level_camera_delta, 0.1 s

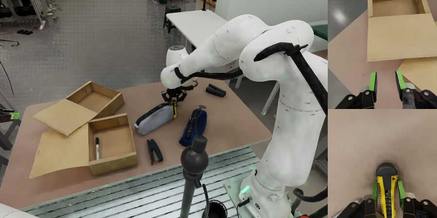R 54 725 792, 0 100 0, 100 0 2, 31. L -599 533 525, 34 70 62, 88 0 -48, 31. Camera 741, 0 69 72, 100 0 0

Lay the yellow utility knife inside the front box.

R527487508500500500469 L500500500500500500499
